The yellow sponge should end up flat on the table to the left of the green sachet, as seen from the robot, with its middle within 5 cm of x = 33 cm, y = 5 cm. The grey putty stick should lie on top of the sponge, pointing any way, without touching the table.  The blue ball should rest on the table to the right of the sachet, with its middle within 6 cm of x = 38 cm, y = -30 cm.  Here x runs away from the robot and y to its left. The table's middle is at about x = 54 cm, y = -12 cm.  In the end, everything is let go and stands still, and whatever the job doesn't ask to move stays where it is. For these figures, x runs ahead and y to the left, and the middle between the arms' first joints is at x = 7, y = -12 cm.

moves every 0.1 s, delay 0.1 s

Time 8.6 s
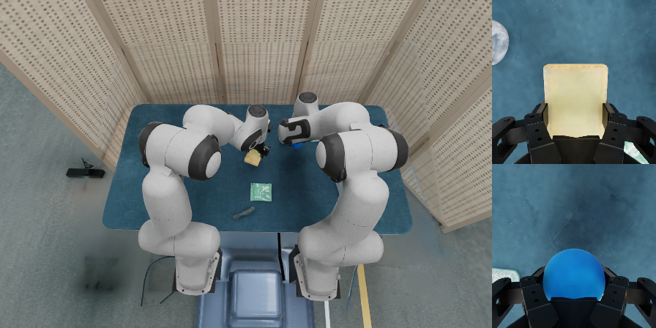C563 R559786424502600501403502478049e571650334 L509787410500600501592501461056e459649336

R500494495 L498495494
R501494496 L498495497
R500496498 L499496498
hold
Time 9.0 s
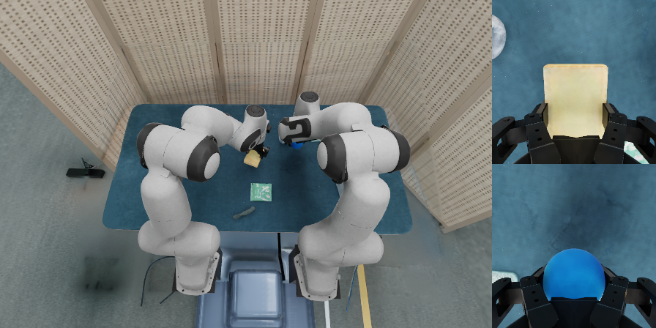C563 R559784423500600499403500477049e572649333 L509786409501600500592499460056e458648335

hold
L501502501
R500502501 L501502501
R500502502 L501502501
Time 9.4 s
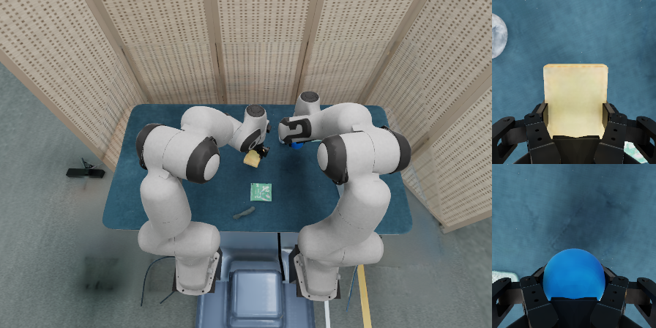C563 R559784422500600499403500477049e572648332 L509786408500600500592499460056e458648334

R500501502 L501502501
R500501502 L501502501
R500501502 L501502501
R500501502 L501502501
R500501502 L501502501
R500501502 L501502501
R500501502 L501502501
R500501502 L501502501
R500501502 L501502501
R500501502 L501501502
R500501502 L501501502
R500501502 L501500502
R500501502 L501500503
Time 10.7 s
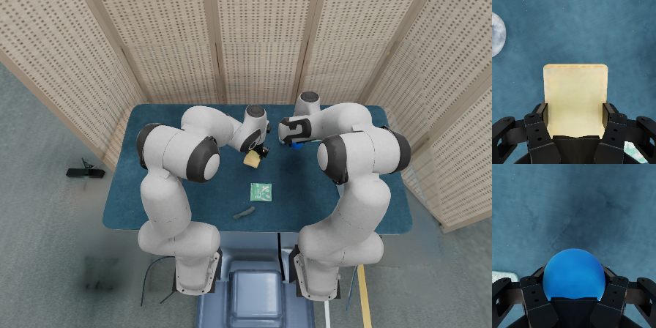C563 R559784422500600499403500477049e572648332 L508786408500600499592499460056e458648334

R500501502 L501500503
R499501490501499500490 L494499494500502500490
R499501477 L487499485500504500490
R498501456501497500490 L474499469499508500490
R497499437501495500490 L462498455499510500490
R496495422502494500490 L451494444500512501490
R497490413502494500490 L445490438501513501490
